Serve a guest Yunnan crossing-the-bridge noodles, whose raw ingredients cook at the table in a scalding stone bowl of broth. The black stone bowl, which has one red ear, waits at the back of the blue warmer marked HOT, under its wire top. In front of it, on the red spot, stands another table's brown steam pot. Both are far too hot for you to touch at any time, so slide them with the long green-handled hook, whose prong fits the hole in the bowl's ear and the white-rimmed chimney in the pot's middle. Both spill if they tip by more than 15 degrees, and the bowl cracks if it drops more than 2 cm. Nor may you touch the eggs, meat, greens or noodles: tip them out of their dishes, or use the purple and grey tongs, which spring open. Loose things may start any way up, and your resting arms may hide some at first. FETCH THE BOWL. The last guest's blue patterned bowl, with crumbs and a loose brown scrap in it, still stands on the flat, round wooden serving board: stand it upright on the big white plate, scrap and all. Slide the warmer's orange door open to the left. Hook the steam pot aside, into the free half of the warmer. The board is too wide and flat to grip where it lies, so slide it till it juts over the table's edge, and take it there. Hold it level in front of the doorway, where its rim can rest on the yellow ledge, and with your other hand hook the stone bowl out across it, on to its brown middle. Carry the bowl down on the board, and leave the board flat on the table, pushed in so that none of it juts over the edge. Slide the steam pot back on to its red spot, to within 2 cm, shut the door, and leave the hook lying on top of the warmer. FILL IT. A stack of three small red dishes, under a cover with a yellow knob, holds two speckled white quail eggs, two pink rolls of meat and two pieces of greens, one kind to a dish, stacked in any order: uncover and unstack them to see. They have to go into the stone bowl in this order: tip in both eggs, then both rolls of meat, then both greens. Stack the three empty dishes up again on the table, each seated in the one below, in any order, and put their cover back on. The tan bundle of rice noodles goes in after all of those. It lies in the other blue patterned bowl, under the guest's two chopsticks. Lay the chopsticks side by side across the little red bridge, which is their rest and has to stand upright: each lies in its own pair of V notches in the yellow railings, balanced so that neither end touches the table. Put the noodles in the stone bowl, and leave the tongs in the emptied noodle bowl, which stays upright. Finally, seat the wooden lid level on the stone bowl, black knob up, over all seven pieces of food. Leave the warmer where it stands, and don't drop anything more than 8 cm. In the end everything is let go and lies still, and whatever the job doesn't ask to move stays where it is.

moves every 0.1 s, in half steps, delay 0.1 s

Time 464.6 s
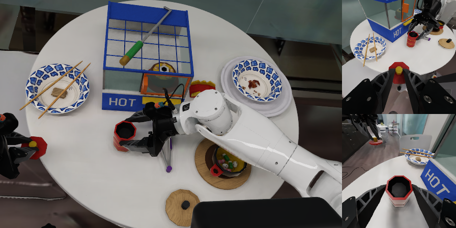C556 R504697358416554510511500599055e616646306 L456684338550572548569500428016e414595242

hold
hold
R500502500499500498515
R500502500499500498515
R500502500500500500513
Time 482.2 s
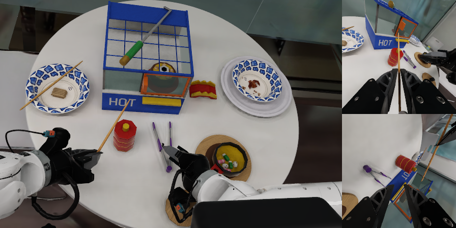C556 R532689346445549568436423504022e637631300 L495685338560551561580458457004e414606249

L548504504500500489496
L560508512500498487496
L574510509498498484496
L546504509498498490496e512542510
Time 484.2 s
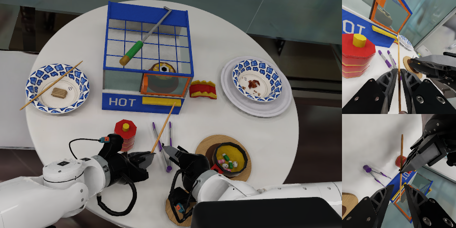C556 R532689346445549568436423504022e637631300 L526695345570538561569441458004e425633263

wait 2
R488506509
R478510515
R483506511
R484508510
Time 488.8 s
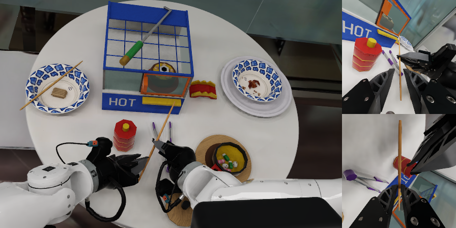C556 R525693352445549568436423504004e631638301 L519692340569539561569441458019e421626258

L432476499504504518500
R527488503495496493497 L436480513504504518500
R553476506493492486497 L434488524504504518500
R567464514494494483497 L433486533504504516500
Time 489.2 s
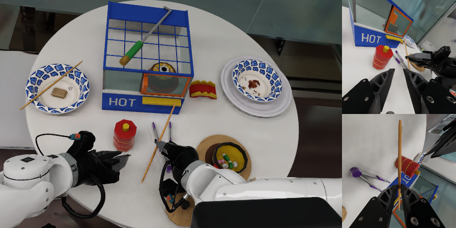C556 R529693352446553565433426504004e634635300 L507689340566546559574451455019e417617255

R539478507497498491497 L457494522502500510500
R539482513495496491497 L460496530504500511500
R556484518490492484497 L449500536504504516500
R570474534494494483497 L435496549506504521500
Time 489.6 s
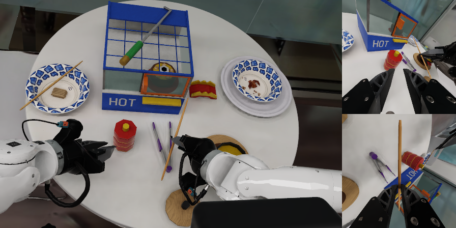C556 R539689354448561559426433505004e641626298 L497688345563551558577458453019e416614254

R539484520497498491497 L459496532503500514500
R539488524496498489497 L463496533502500510500
R551492528492492484497 L453502541501504515500
R568488545494494483497 L440498556506502517500
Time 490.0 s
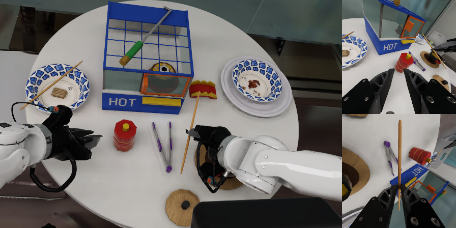C556 R548686358452569554419441504004e646618295 L488688352559557558580467450019e416613256

R543492529497498491497 L464498535503500509500
R535496536497498491497 L465502532501502508500
R538502546492494484497 L454504542502504512500
R549498565493494481497 L439504554504502516500
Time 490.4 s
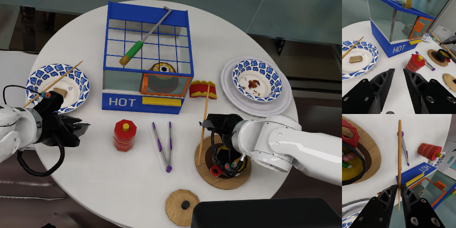C556 R558686365457576548414449503004e647614295 L480689360555560557582474448019e417615259

R533502567492494484497 L441506554504502516500
R525506574493496486497 L443506553504502516500
R517508575493494488497 L442508551503500514500
R512512574495496487497 L442512551503500514500
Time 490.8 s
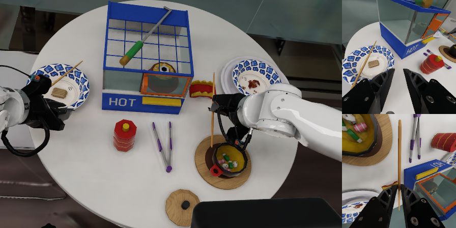C556 R564687378464584541408460501004e643614301 L469690370550565558583485446019e418617265

R503514573495496487497 L441516549501502515500
R498516571493494488497 L443516548501502515500
R501510544495498493497 L463510528501500508500e511514519
R501516542497500492497 L463512528501500508500e514516520
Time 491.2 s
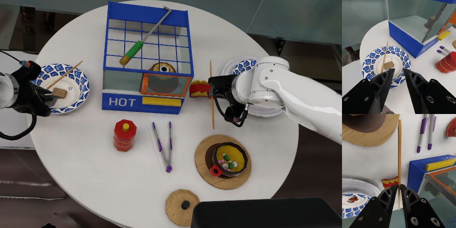C556 R565690392470588536405468499004e635616311 L458693380545568558583493444019e421619272

R498528554494496489497 L453516541502502510500
R495528562494496489497 L447514547502502512500
R498518541497498492497 L462510529501500508500
R496518529 L483504511
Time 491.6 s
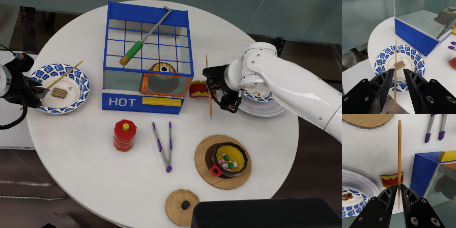C556 R565695402475591532403475497004e626618318 L450695387541570558582499443019e424622277

R497524527499498496497 L494502502
R496524525
R497518520499500496497
R497514516
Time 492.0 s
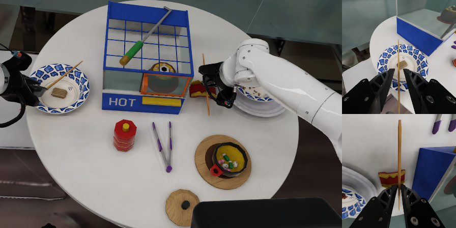C556 R564699407477592531403477496004e621619321 L449696388541571558582500443019e425622278

R497510514
R498508511499498498497
R497508510
R495508510
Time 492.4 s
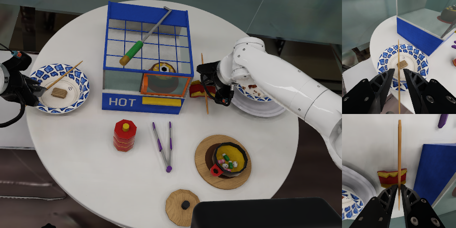C556 R564701409478593530402478496004e617620323 L449696388540571558582500443019e425622278

R497508510497500499497
R498506507
R498502505
hold
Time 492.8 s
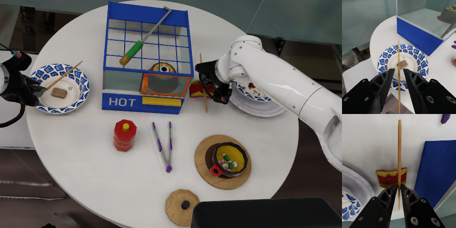C556 R564703411479593529402479496004e614620324 L449696388540571558582500443019e425622278

hold
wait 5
R499504498502500499497
R500510494
R502514489503500501497
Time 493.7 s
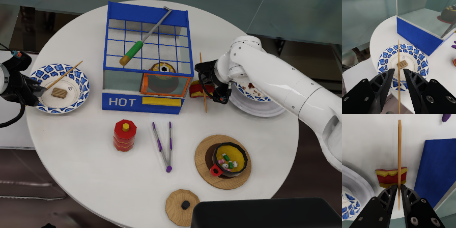C556 R563703411479593530402479496004e614621324 L449696388540571558582500443019e425622278

R505514490
R505510492
R503510497
R504512499
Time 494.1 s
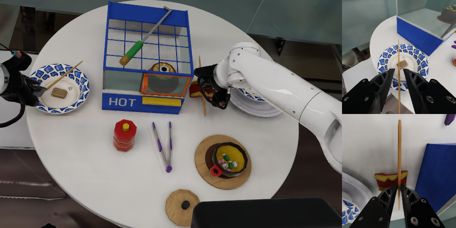C556 R563705409478593531402479495004e616622323 L449696388540571558582500443019e425622278

R504514499
R499512498
R500508500
hold
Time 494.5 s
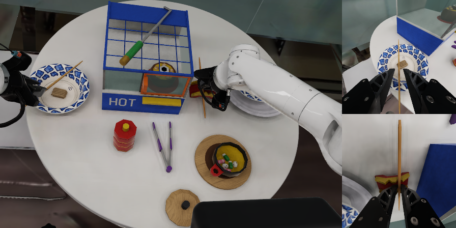C556 R564707409479593531402479496004e615622323 L449696388540571558582500443019e425622278

hold
hold
hold
R500500500502500499514 L500508500
R500500500502500499507 L500514500
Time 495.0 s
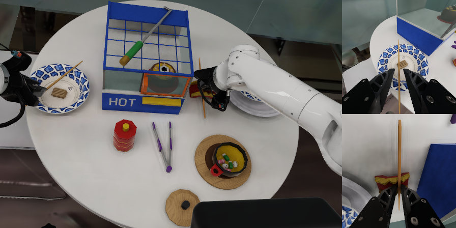C556 R564707410479593531402479496005e615622323 L449696388540571558582500443019e425622278

L501520497
R504500499 L501524496
R504488499 L499522496
R504480499 L499520496
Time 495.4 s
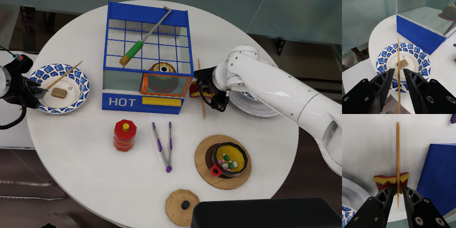C556 R563707409479592532402479495010e615622323 L449699388541570558582500443019e426623279

R501474502 L499516498
R501484502 L499510498
R501486502 L499508496
R502486499 L499510496
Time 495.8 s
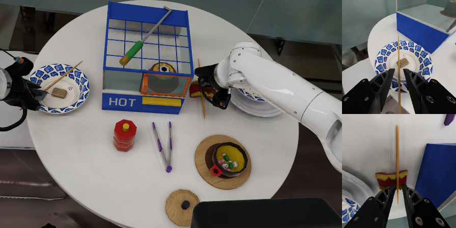C556 R564704409479592532402479495011e616621323 L449701388541571558582500443019e427624280

R501484502 L499512496
R501486502 L501510497
R503484501 L501510497
R502486499 L499510498
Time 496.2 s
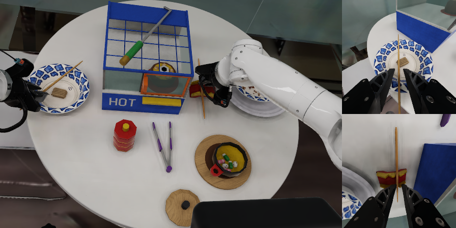C556 R564702409479592532402479495011e617620323 L449702388541571558582500443019e427624280

R500490500 L499508496
R500496500 L499506496
L499504498
hold
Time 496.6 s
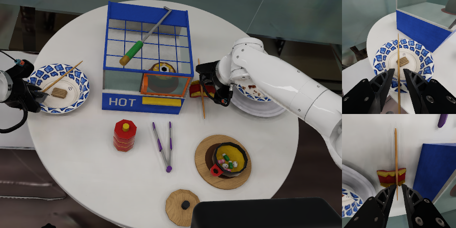C556 R564700409479592532402479495010e618620323 L449703388540571558582500443019e427625280

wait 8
L500500500500500500480
L500500500500500500480
L500500500500500500493
hold
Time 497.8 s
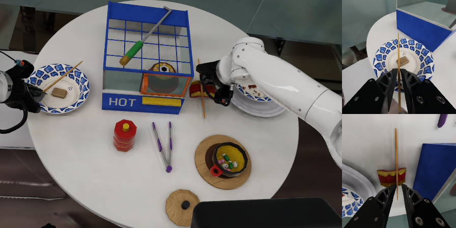C556 R564700409479592532402479496010e618620322 L449703388540571558582500443004e427625280

hold
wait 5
R506470470501500504511 L503472486
R510440441502502506511 L507444474499498498496
R508444433506504511507 L515448458502498493496
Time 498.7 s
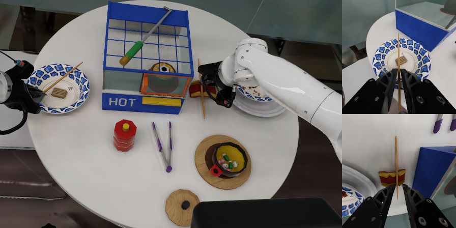C556 R565696405478592532403478496018e622618320 L449700385540571557582499443004e425623277

R497462435507504514500 L524470442500500489496
R503476433505504513500 L525486429498500490496
R500484460503502508500 L516488462
R498490458503502508500 L517488460501500496496
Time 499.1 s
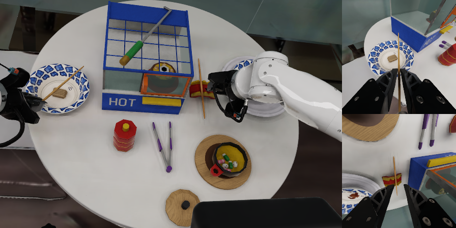C556 R566688393472588537405470498022e636615310 L453695374543569558583494444004e419618266

R496488444507506512500 L521482446499498492496
R498488430507506514500 L522484432498498490496
R497494456503502508500 L516488462
R491496457503502509500 L515488460501500496496
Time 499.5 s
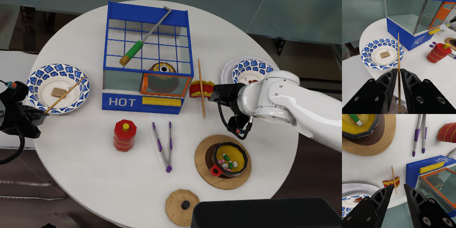C556 R565686383466584542407463501022e643614302 L456693364546567558583490445004e416613258

R484492444507506514500 L523482447499498492496
R483494430505506515500 L527484433498498490496
R488498455503502508500 L519492459
R482500462503504509500 L527494463498500494496
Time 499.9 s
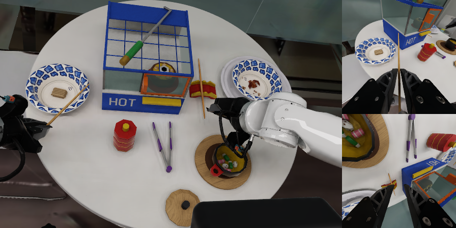C556 R563684372461580546411455502022e647613296 L460690354549565558583485446004e414607251

R470498453508508516500 L541486455498498490496
R462502437509506518500 L547488442497498486496
R458504443507506519500 L557488452496498484496
R453506447508506521500 L563490462496496484496
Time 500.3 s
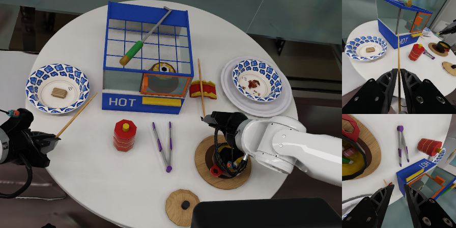C556 R557683364455572554417445504022e649613292 L468688345553561558583478448004e414602247

R448508451509506520500 L569488466498496482496
R444512450507506519500 L569490473498496482496
R442514453507506519500 L572492480496498482496
R442514457507506519500 L575490483496498482496
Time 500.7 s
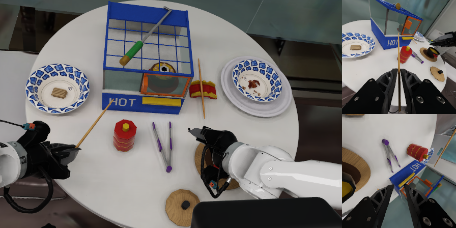C556 R548684355450561562425434505022e647618293 L482686339558556559581467451004e414601246

R462510471502502512500 L545494490498498488496
R459514477502502510500 L545498494498498488496
R449518476507506512500 L559500500499496485496
R436526464505504513500 L578500497498498484496
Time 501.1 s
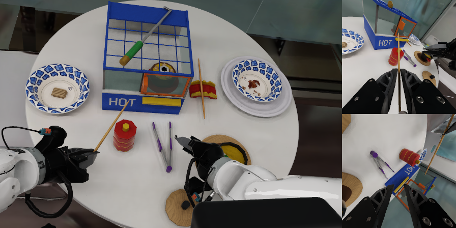C556 R539686350447553566432426504022e643626295 L493685338562551559578459453004e414605248

R462518478501502508500 L545500496498498490496
R488510491 L544502503498498490496
R500504500 L558510513497496486496
L573510514496496484496
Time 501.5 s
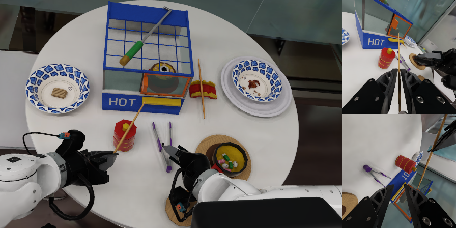C556 R532689346445549567436423504022e638632297 L504686338566546560575452455004e415612252

L539508507499498492496e514542508
L538510510499498492496e515544507
L543514518498496490496
L549512516498498488496
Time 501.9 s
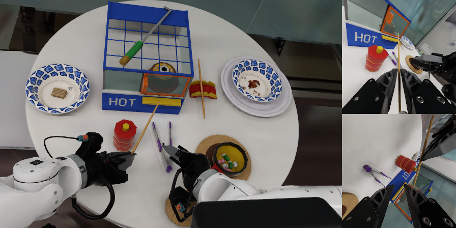C556 R532689346445550568436423505022e638633297 L515688340568542561572445457004e419623255

L535514513499498492496
Re500508489 L525516510
Re500510489 L518518508
L514514508
